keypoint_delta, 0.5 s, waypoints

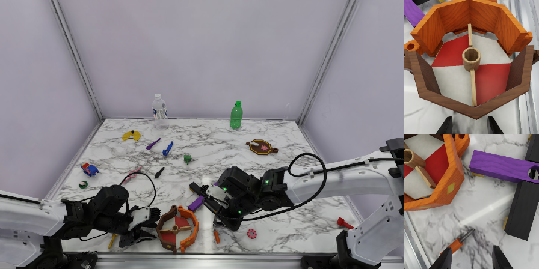R 61 595 302, -46 88 13, 48 12 87, 36. L -150 637 276, 74 67 8, 11 0 -99, 37. Camera 659, 1 64 77, 100 -1 0

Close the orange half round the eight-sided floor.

R516529482455459485421445507 L500500501500499503501499494
